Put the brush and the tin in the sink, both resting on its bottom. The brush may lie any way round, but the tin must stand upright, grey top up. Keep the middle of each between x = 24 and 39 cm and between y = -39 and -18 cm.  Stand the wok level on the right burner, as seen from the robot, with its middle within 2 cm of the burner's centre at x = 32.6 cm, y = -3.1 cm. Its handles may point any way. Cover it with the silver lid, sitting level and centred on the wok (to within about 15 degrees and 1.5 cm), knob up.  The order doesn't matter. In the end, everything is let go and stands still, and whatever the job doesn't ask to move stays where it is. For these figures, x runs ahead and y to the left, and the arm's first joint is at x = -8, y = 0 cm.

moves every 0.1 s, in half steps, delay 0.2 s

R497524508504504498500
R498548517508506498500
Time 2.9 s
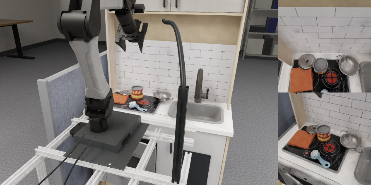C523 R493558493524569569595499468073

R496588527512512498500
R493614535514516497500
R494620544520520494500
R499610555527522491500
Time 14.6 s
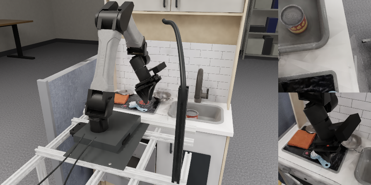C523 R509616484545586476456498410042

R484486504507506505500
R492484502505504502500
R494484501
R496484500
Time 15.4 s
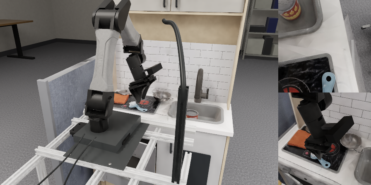C523 R502614486538590479452500413042

hold
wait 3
R501518502
R501532502
R501542502
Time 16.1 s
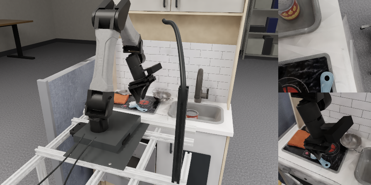C523 R502614485537590478452499412042

R501542506
R502542508
R503542510
R504540507
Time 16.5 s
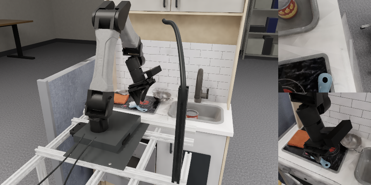C523 R502617484538590479452499412042

R503540505
R503538505
R502538504
R502534504
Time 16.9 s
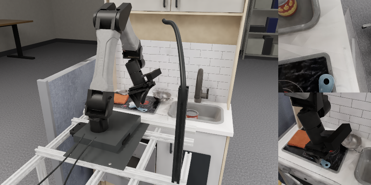C523 R502621485538590479452500412042

R502528504
R502524504
R502522504
R501520502
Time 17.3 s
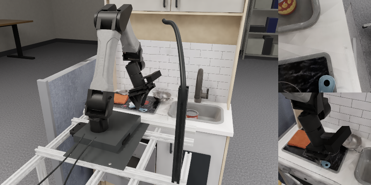C523 R502623485538590479452500412042

R501520502
R500516500
R501508502
R502502504
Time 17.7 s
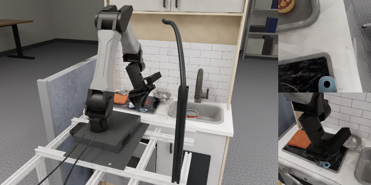C523 R502625485538590479452499412042

R502502504
R502502504502500499460
R502502504502500499460
R501502502500500500472
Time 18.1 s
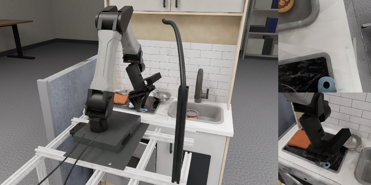C523 R502625485537590478452499412042

R502502499500500500481
R502502499500500500481
R500502500500500500481
R502478499500498500490
R504456498499494498490
R527438483500480496490
R552422471500466491490
R587420450500450487490
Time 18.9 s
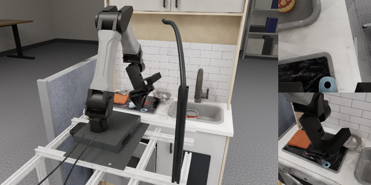C523 R502625485538590479452499412019

R621432433496442484490
R637452426493434481490
R643462432492430480490
R641466447496426479490
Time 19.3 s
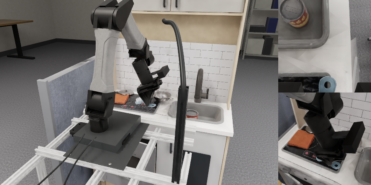C523 R513616478543589488470502405019

R643466459499422480490
R646464473502420478490
R649462483502420478490
R651466500503418480490
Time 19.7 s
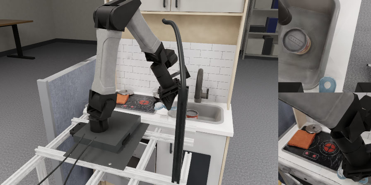C523 R535615466550587499497500400019

R654468514503416480490
R653468531503414480490
R645470540504414482490
R629482552505414484490
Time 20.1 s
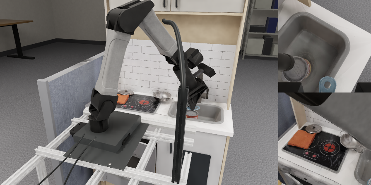C523 R555613463553584515525502403019

R610496555506416486490
R567528551504418491490
R533554546503422494490
R492586536498428501490
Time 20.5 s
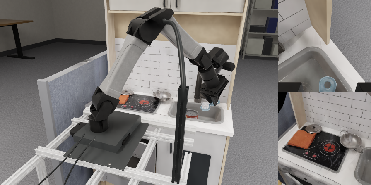C523 R582612472550576541563501422019

R471606531496432505490
R472588519489448508490
R480562513482462509490
R492528506480476508490
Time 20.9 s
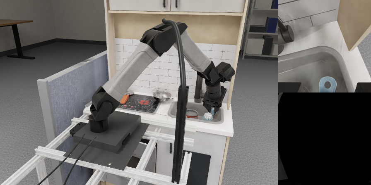C523 R582628477532578555584503447019

R495510507480484508490
R494518501483490507490
R490536489488494506490
R486534482489496506490
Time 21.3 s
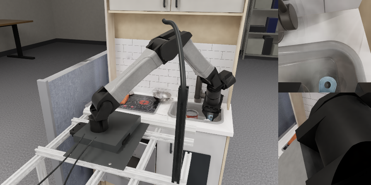C523 R581635479522582553590504456019

R491522482491498505490
R496504484492498502490
R498496488494498501490
R498496488494500501490
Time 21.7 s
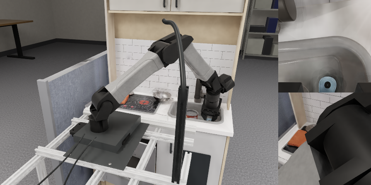C523 R580640479519584551591505458019

R498496488494500501490
R499496489494500501514
R501494493496500500509
R504494495499500498509
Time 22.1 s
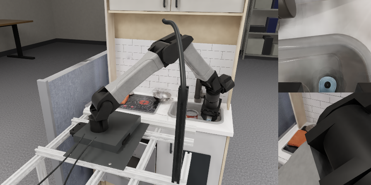C523 R579641478519585549591504458019

R507492501
R508490503
R506490503
R506492503
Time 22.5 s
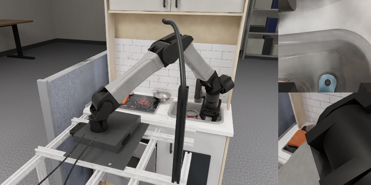C523 R579641477518586548591504458027

R506492503
R506492503
R506492503
R506492503
R505492504
R505492504
R504494503
R504494503
R501494502
R501494502
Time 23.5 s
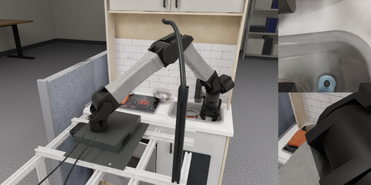C523 R579641477518586548591504459027

R501494502
R500496500
hold
hold
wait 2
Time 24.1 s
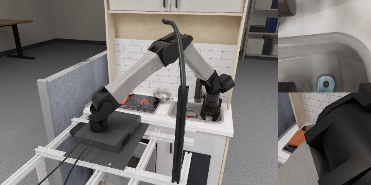C523 R580640478519585549591503459027

R497502499
R497502499
hold
R497502499
hold
R497502499
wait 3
R497480499
R497456499
R499440485498510496500
R502434470497520490500
R501436445500538487500
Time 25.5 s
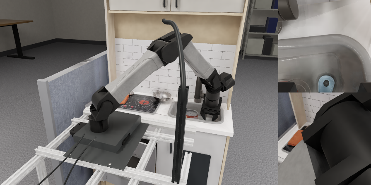C523 R579639478519585549591503459027

R504446430502554483500
R500448419506566481500
R502444418508572476500
R482440435508562473500
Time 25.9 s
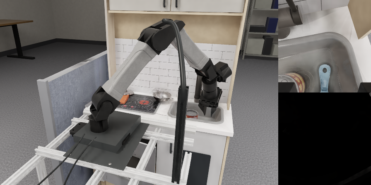C523 R576626471531583546584499446027

R465438450508550471500
R435452480504526473500
R413466498501506477500
R394482530500482482500
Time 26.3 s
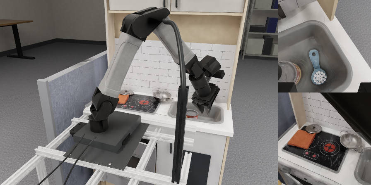C523 R570618461548579538568494427027

R385494544496468488500
R386498555494458489500
R386502559491452491500
R388504567489446492513
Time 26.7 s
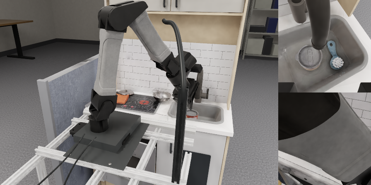C523 R549613464552575542572488432027

R389506573486444491513
R394506582483442493507
R396506586480442492500
R410504592475444491500
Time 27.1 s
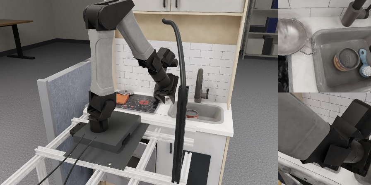C523 R533612474543574552586483453042

R430494604473448487500
R463496614470452482500
R480506609466454477500
R503534571467460476500
